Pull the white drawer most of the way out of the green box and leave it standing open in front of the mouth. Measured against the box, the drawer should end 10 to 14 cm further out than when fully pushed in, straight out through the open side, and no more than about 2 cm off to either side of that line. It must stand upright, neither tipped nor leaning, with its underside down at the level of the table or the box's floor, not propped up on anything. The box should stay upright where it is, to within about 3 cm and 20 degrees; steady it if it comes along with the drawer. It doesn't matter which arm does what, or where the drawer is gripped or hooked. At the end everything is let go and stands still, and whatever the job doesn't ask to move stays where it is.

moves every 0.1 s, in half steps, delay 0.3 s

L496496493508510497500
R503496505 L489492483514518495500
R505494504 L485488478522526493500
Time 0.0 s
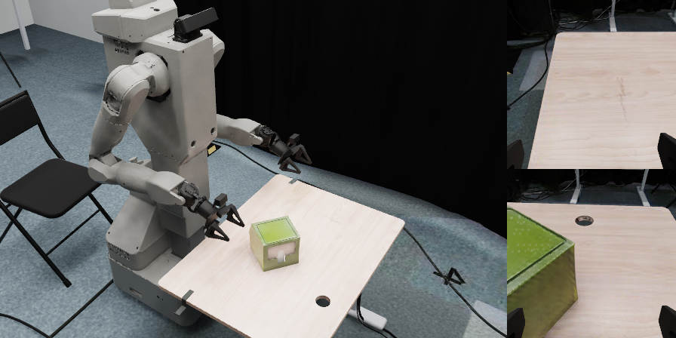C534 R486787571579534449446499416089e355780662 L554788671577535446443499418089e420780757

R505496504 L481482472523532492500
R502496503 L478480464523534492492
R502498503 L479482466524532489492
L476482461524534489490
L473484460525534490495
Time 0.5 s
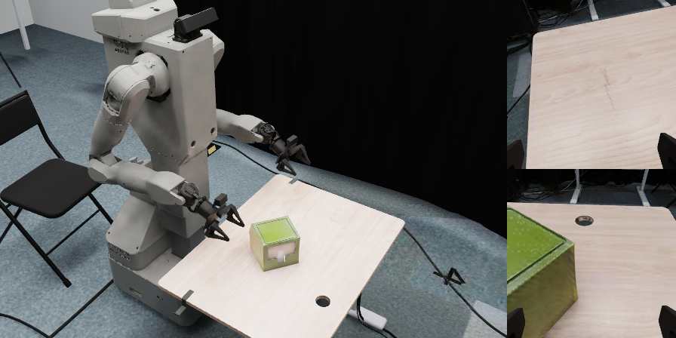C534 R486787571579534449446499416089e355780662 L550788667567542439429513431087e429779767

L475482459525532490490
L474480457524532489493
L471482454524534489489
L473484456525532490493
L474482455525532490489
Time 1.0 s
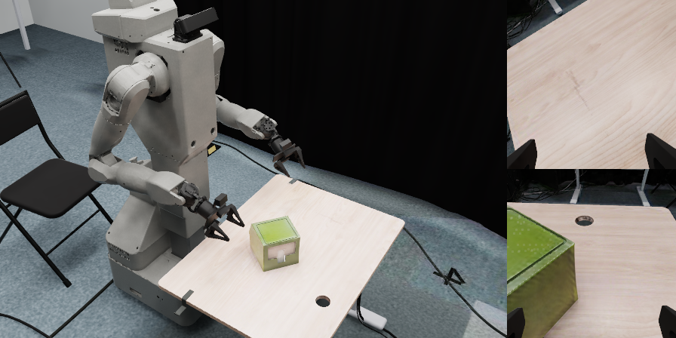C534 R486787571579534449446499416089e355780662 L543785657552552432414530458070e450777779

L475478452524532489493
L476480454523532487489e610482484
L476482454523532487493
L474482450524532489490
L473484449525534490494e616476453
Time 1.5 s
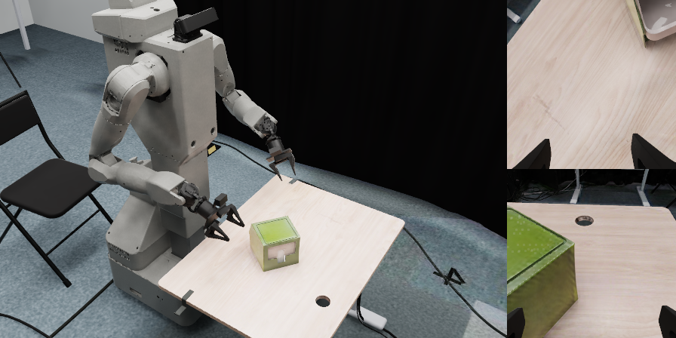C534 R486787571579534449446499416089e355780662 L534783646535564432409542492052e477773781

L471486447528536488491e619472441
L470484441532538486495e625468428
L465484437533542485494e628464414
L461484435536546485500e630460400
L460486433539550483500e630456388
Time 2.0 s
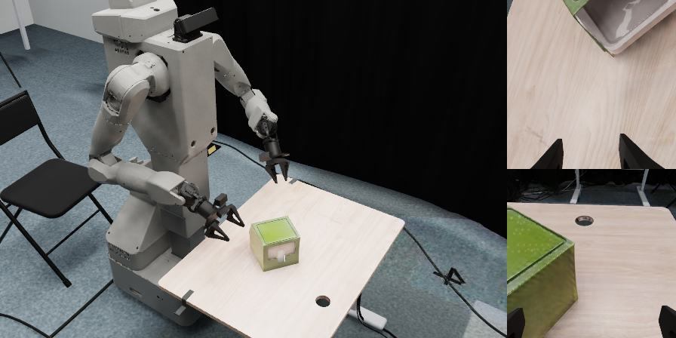C534 R486787571579534449446499416089e355780662 L526781636524574436413546520036e497769774

L460486430541552482500e628454375
L459486429544556483500e622452362
L457484425545558481500e614452351
L467484440537548483500e585466375
L469484444538548481500e576464374
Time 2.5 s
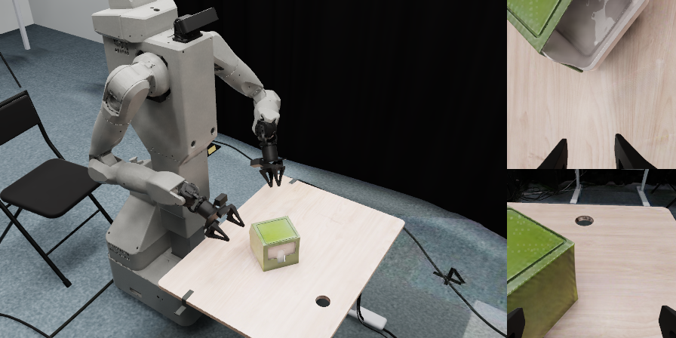C534 R486787571579534449446499416089e355780662 L520781628515583446423544546031e513765761

L474484447535544484500e566464380
L480486456527536487500e552468402
L487486463521530488500e542468419
L493486471516522492500
L494492480511518495500
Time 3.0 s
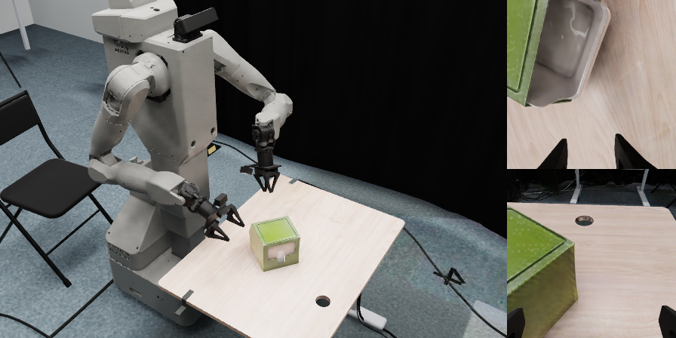C534 R486787571579534449446499416089e355780662 L513781619508592462443535574031e525760743

L493496486511516495500
L496500493508508497500
L493502493508510497500
L491500490509516496500e530464470
L493498490511516495500e538456470
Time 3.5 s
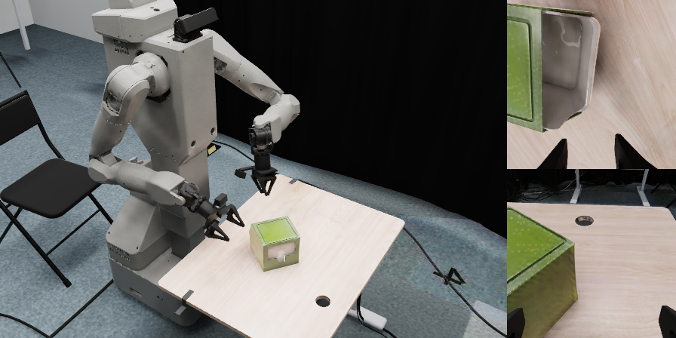C534 R486787571579534449446499416089e355780662 L511779613508596473458528586031e532754729

L500494493506510498500
L507490493
L503498501
L496504505
L494506506
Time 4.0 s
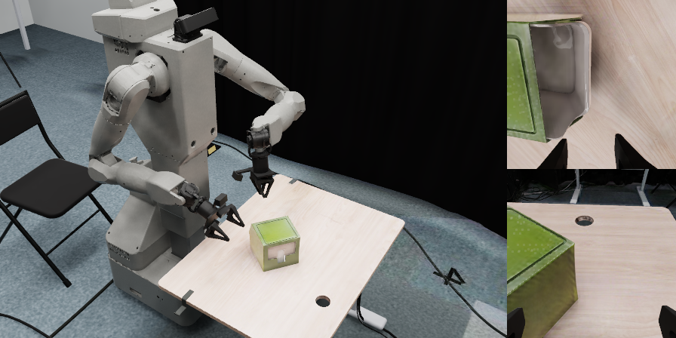C534 R486787571579534449446499416089e355780662 L510778611509597478467523591031e536749724

L495506503
L497504502
hold
hold
hold
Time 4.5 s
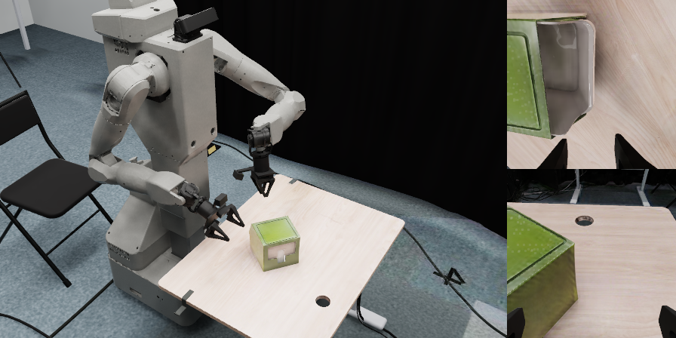C534 R486787571579534449446499416089e355780662 L510778611508597478467523591031e536749724

L500530493503500501500
L503558486506500501500
L504564488506498501500
L497564485507500503500e495504482
L498558482508500504500e499498477
L505552482508500502500
L510522483
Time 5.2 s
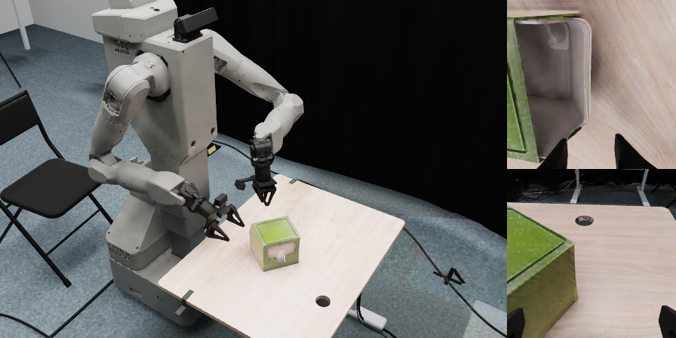C534 R486787571579534449446499416089e355780662 L510789610507598482466520592031e535751723

L507518488502500499500
L503524491e502496492
L503526491e502496492
L502522496
L504514495
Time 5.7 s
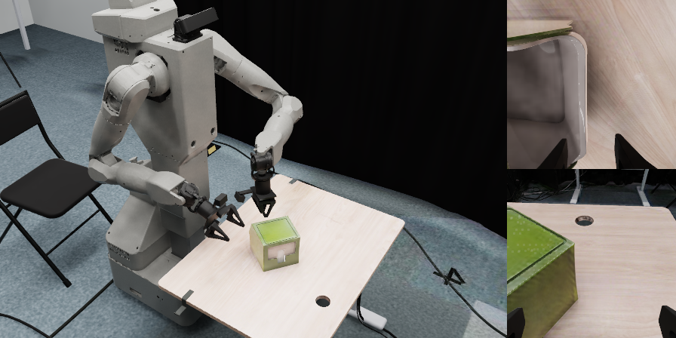C534 R486787571579534449446499416089e355780662 L510799607505599486467515593031e533752719

L503512493
L501512494
L501514494
L501516497501500502500e503496493
L501510497e506494494
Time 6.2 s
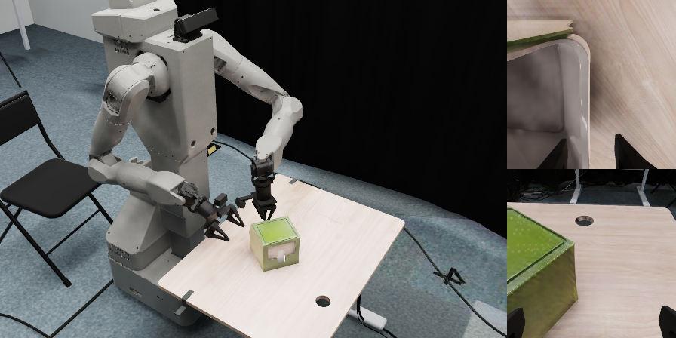C534 R486787571579534449446499416089e355780662 L511804606506599487467514593031e533752718

hold
L505496497
L507492496
L505494497
L502496496
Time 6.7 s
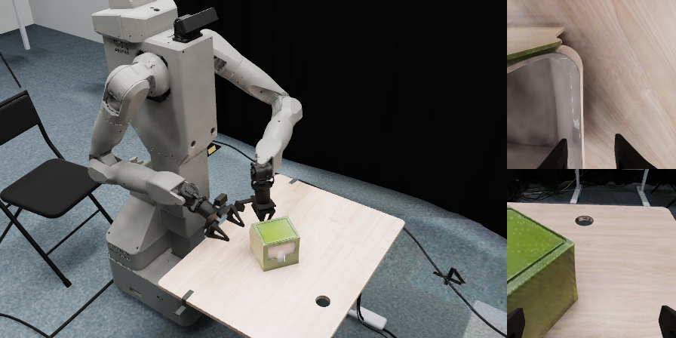C534 R486787571579534449446499416089e355780662 L510808606505599488467513594031e533752718

hold
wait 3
L504512495
L505524489
L503532491
L500532493
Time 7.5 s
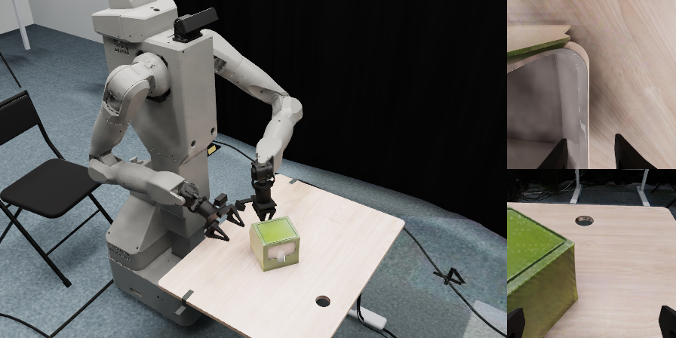C534 R486787571579534449446499416089e355780662 L511807605505599488467513593031e533752718

L496528498
L496524501
L496514501503500501468
L497508502502500499468
L495506503500500500484
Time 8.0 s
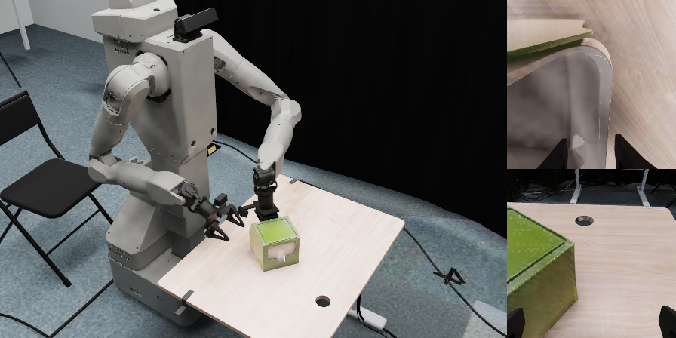C534 R486787571579534449446499416089e355780662 L513812603506599487466514593031e532753716

L497504502500500500488
L498506504501500502488
L497506502501502502488
L487504528
L480502552
L472502572
L479502577
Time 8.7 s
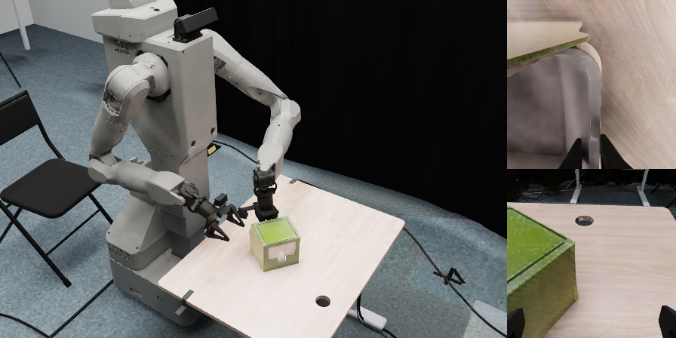C534 R486787571579534449446499416089e355780662 L512812603506599487467514593012e531754717

L486502558
L487502552
L487500552
L485502549e490510546
L490502538e487512538
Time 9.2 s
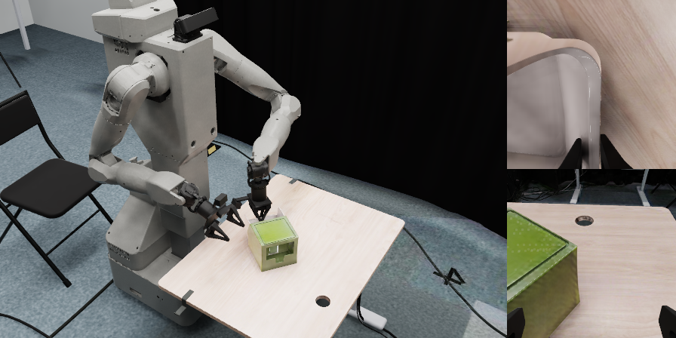C534 R486787571579534449446499416089e355780662 L507813617505599487468514594012e532754729

L490504531
L492504527
L495502525
L495504521
L493504519
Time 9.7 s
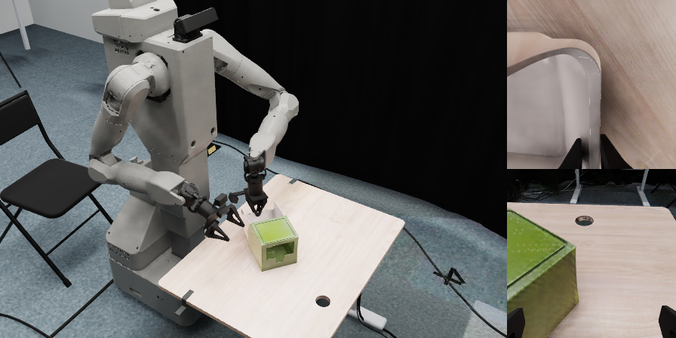C534 R486787571579534449446499416089e355780662 L503813626505599487468514594012e531756737

L493504519
L495504518e488510518
L498502511e486512515
L496502508
L499500506
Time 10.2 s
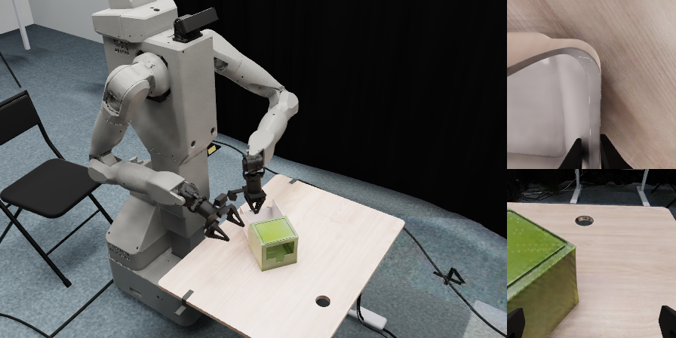C534 R486787571579534449446499416089e355780662 L502814630505599487468514594012e530755741

hold
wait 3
L500500500500500500515
L500500500500500500515
L500500500500500500513
hold
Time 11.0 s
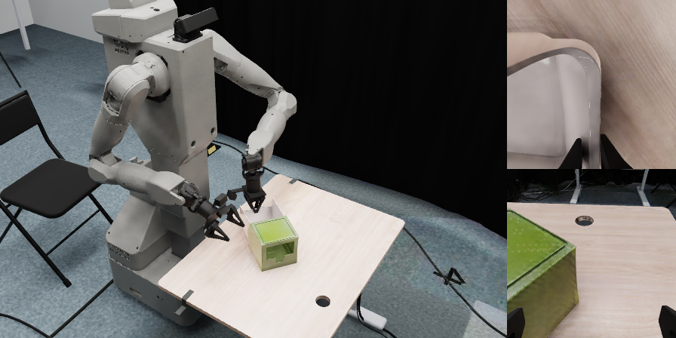C534 R486787571579534449446499416089e355780662 L502814631505599487467514593012e529757742

hold
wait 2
L500480500500500500506
L498460501500500500506
L497434507
L503412508
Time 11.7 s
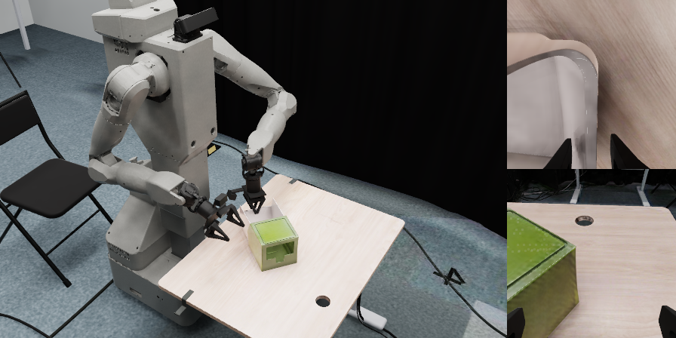C534 R486787571579534449446499416089e355780662 L501814632505599488467513593027e529756743

L503414515
L499426520
L498462516
L500488507
hold
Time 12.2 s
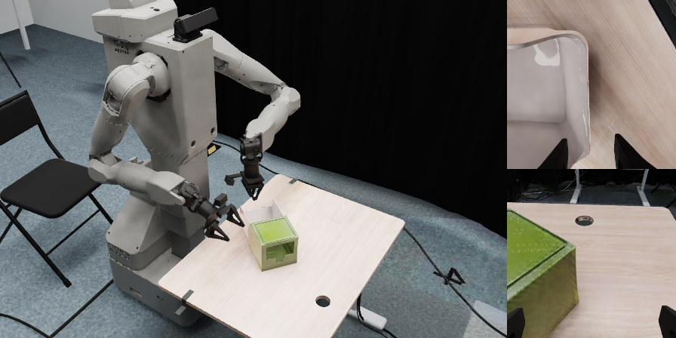C534 R486787571579534449446499416089e355780662 L500798635505599487468514594031e533752743

hold
hold
hold
hold
hold
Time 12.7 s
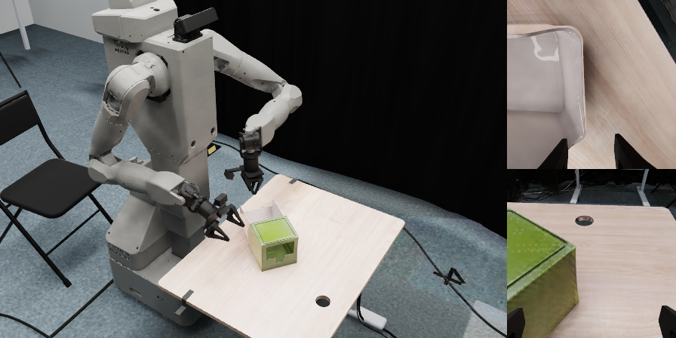C534 R486787571579534449446499416089e355780662 L500794637505599487468514594031e535750744

hold
hold
hold
hold
hold
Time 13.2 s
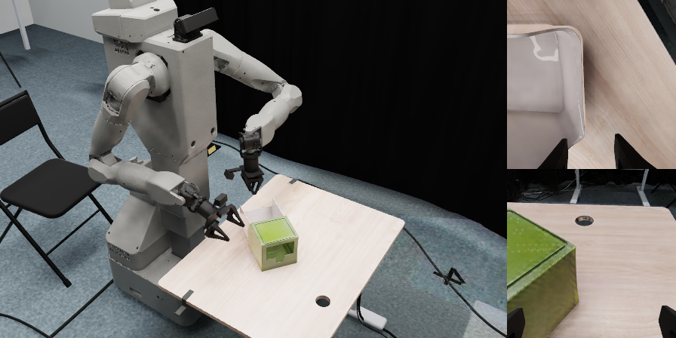C534 R486787571579534449446499416089e355780662 L499794637505599487468514594031e535750744

hold
hold
hold
hold
hold
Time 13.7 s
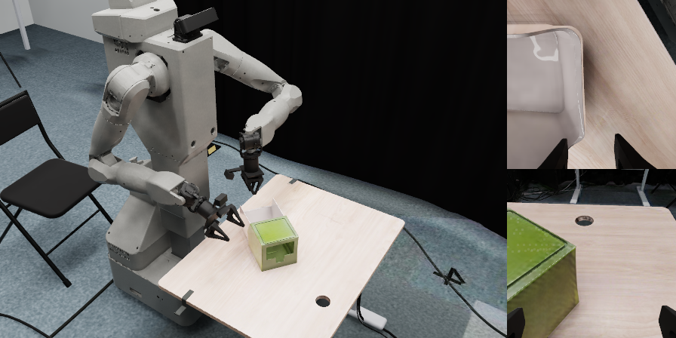C534 R486787571579534449446499416089e355780662 L499794637505599487468514594031e535750744

done
